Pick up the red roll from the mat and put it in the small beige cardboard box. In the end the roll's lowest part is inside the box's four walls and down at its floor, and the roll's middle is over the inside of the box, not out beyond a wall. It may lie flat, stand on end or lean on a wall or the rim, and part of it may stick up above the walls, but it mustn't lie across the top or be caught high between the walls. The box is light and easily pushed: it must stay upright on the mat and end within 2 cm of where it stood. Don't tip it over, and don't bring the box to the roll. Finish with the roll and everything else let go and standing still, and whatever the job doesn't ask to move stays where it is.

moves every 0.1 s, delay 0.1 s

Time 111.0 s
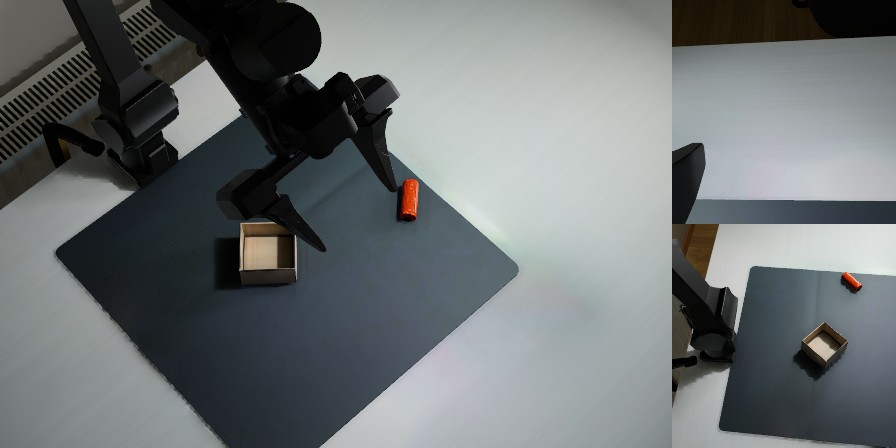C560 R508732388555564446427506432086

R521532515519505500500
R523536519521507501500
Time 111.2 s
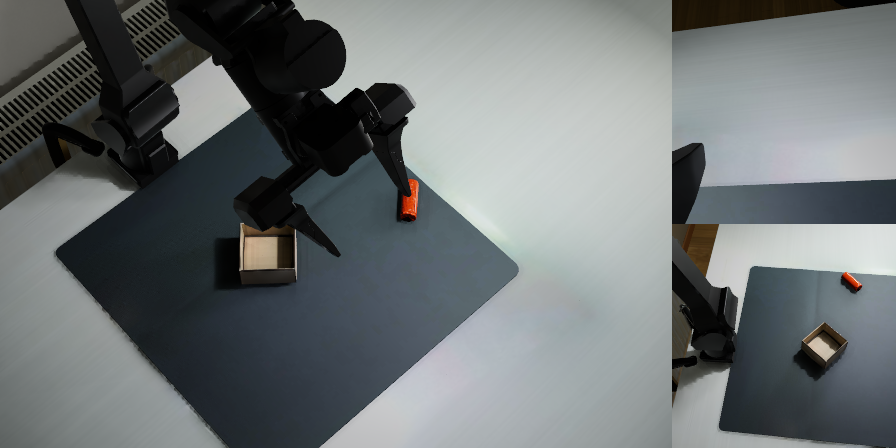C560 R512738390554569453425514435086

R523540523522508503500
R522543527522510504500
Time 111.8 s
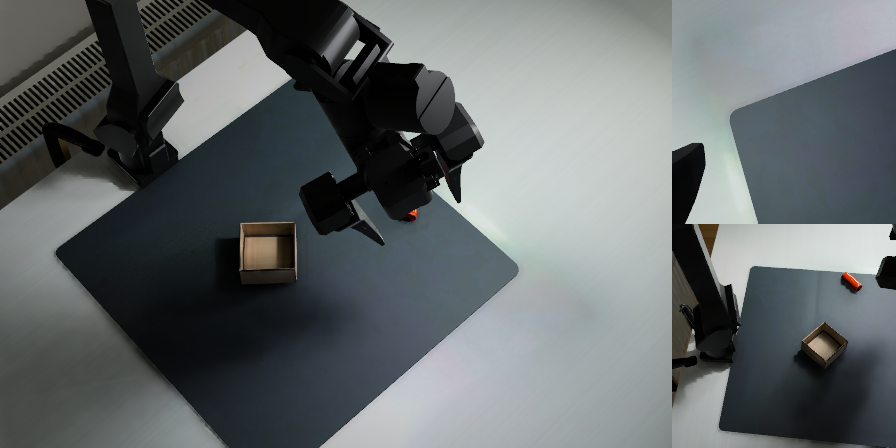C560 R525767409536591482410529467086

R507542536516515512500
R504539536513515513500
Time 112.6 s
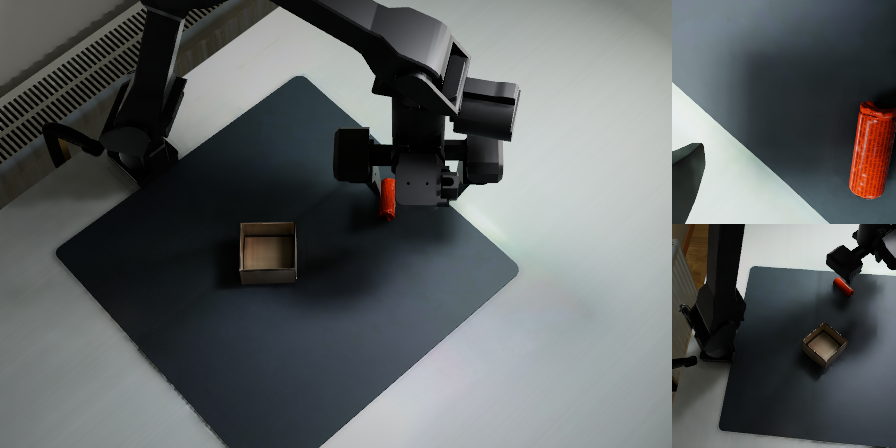C560 R525793433501600500400501506086

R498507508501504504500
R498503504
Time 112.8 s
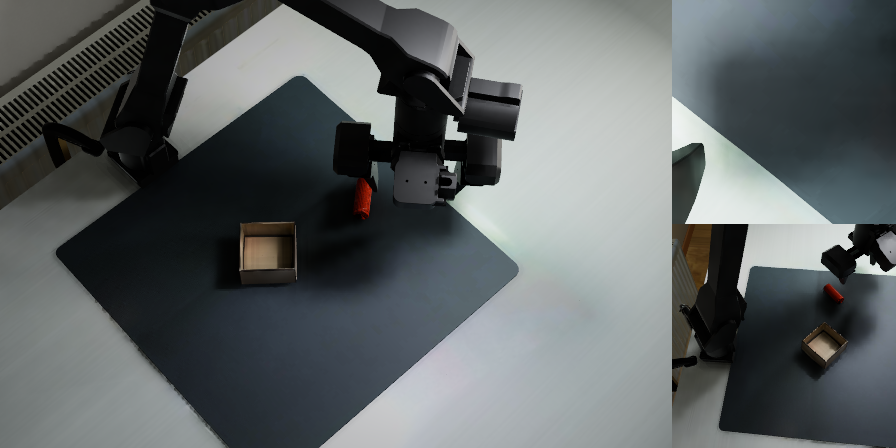C560 R524795435498600500400498509086

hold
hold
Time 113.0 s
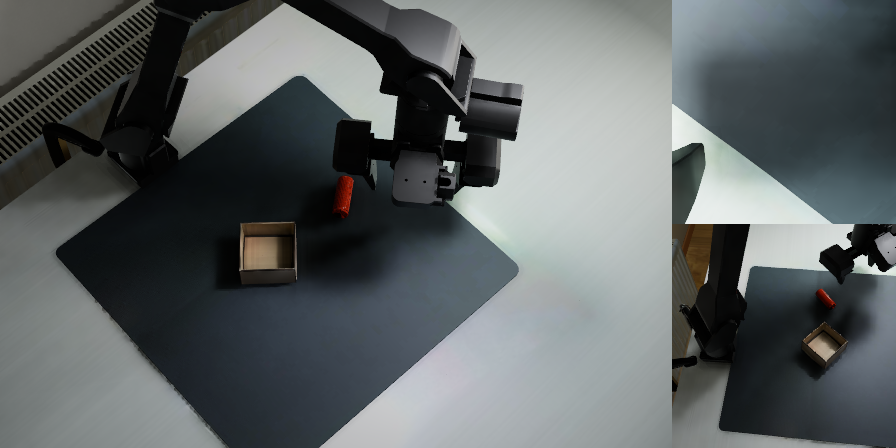C560 R524795435498600501401498510086

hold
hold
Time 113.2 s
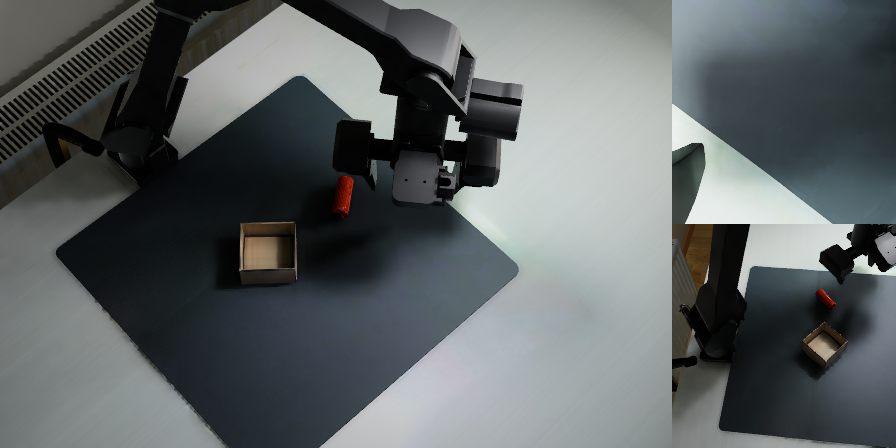C560 R524795435498600501401498510086

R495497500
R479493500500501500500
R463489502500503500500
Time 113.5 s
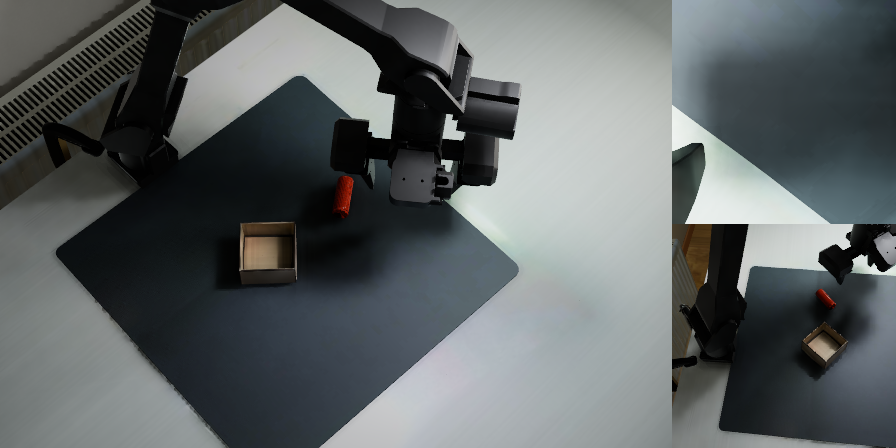C560 R522794435498600501401498510086

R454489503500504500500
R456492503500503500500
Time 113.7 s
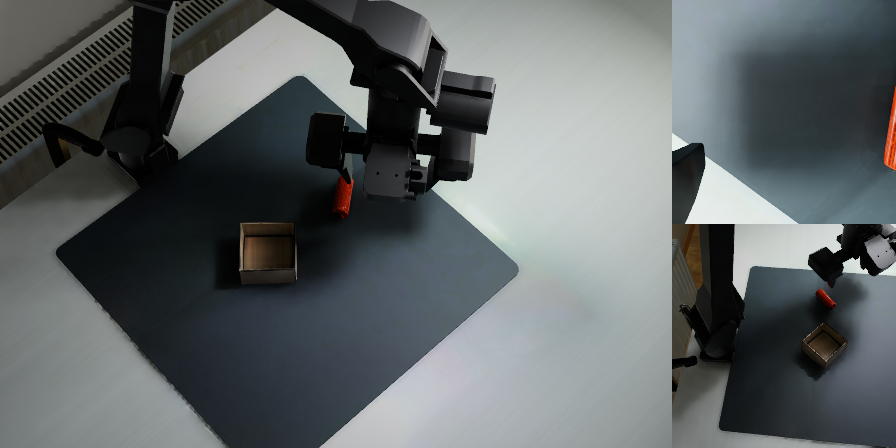C560 R511791436498600501401498513086

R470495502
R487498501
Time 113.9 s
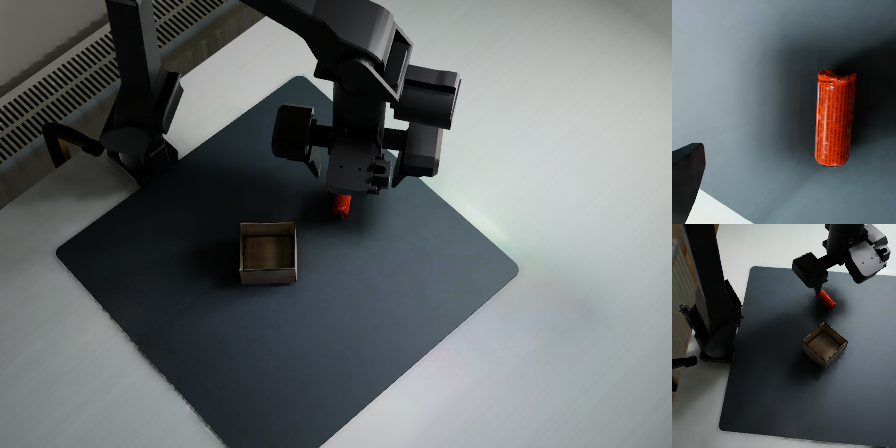C560 R506790436498600501401498514086

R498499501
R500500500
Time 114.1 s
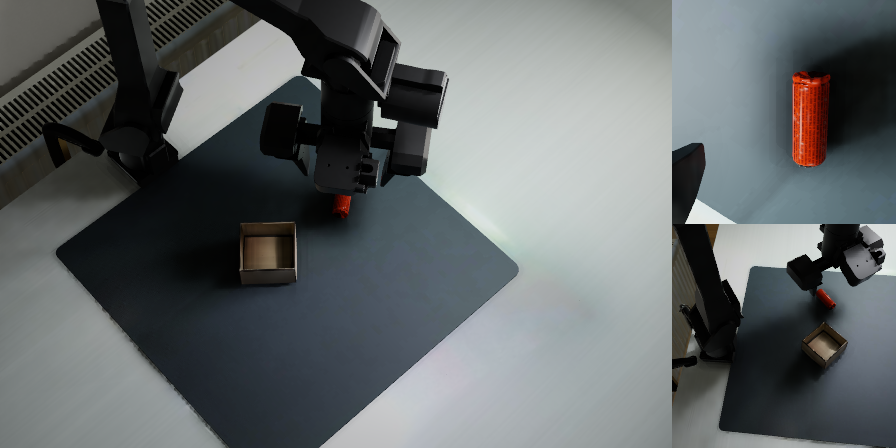C560 R504790436498600501401498514086

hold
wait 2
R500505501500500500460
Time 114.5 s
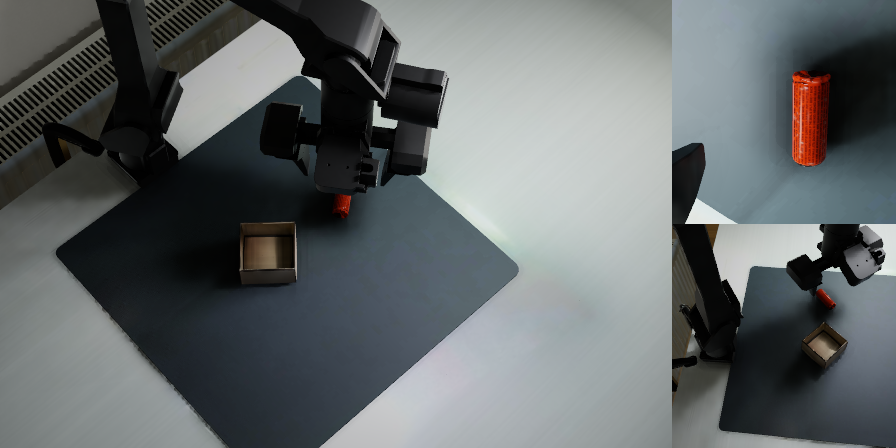C560 R504790436498600501401498514086

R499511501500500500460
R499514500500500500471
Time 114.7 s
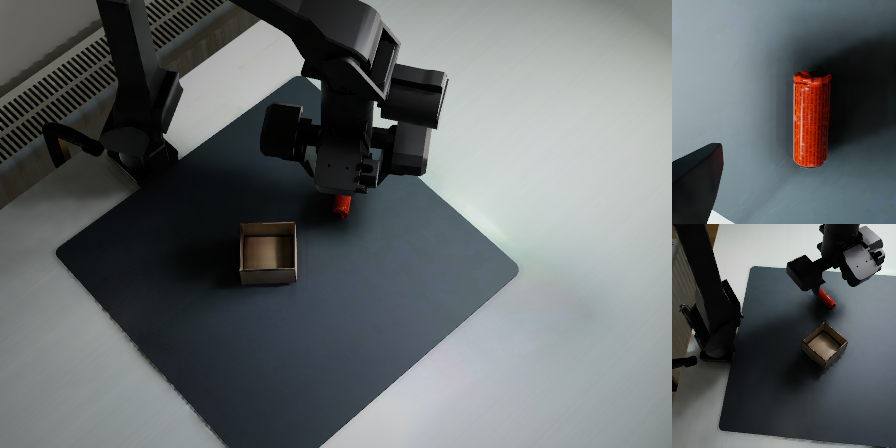C560 R504792436498600501401498514050

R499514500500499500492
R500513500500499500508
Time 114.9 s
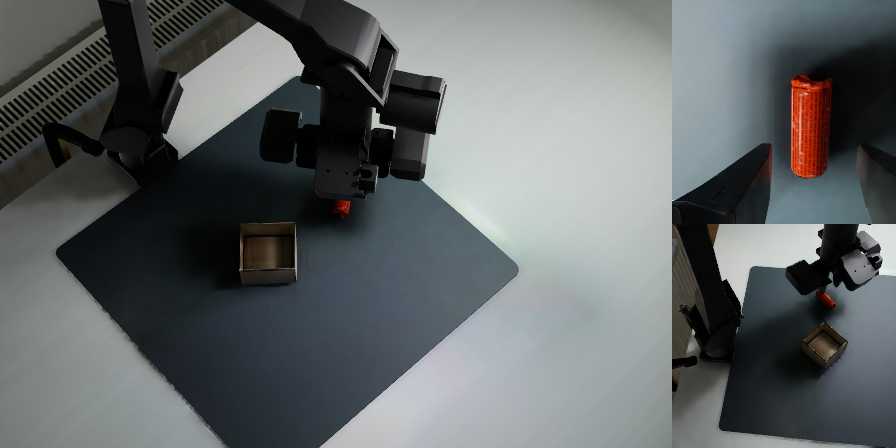C560 R504794436498600500401498514045

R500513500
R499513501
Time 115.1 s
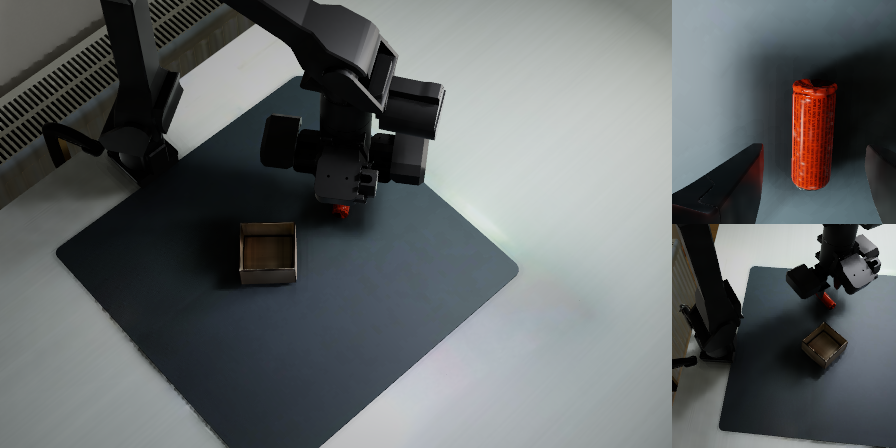C560 R504796436498600500401498513040

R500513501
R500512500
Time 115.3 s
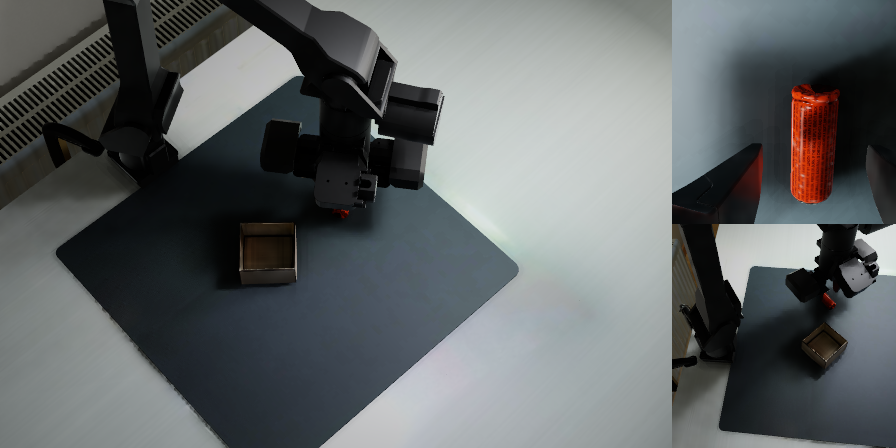C560 R503799436498600500401498513040

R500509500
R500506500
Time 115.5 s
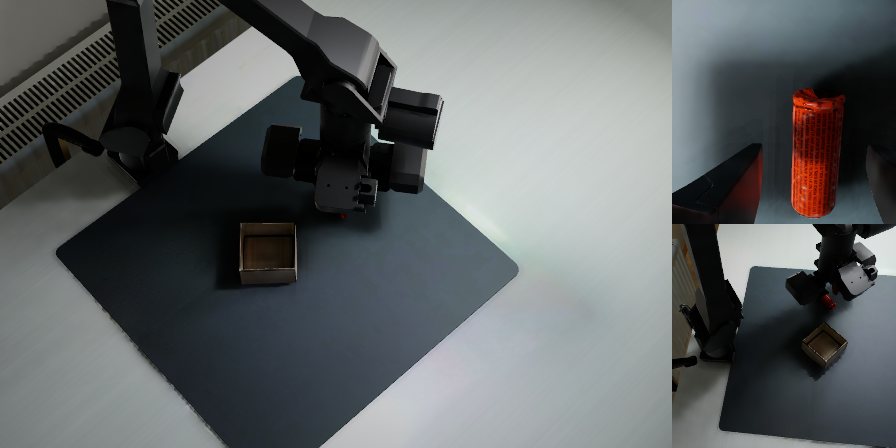C560 R503801436498600500401498513040

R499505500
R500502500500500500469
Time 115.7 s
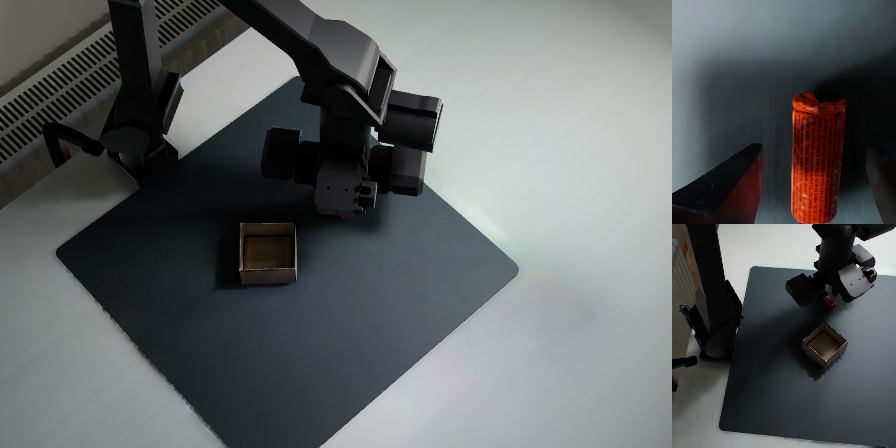C560 R503802436498600500401498513040

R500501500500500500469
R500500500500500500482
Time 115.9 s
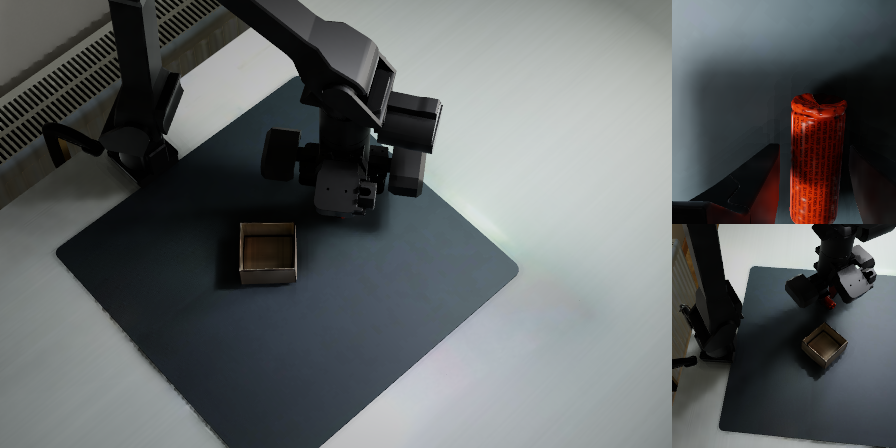C560 R503802436498600500401498513021

R500500500500500500494
R500500500500500500494
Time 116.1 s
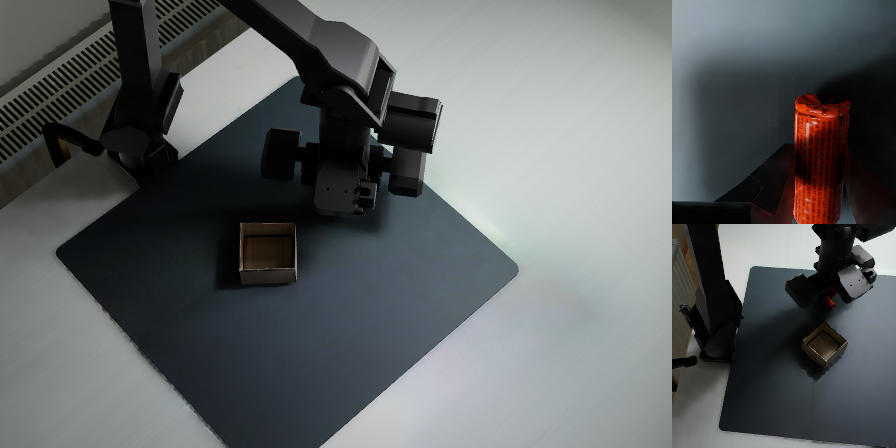C560 R503802437498600500401498513015

R500500500500500500494
R500494500
R500488500
R501489499
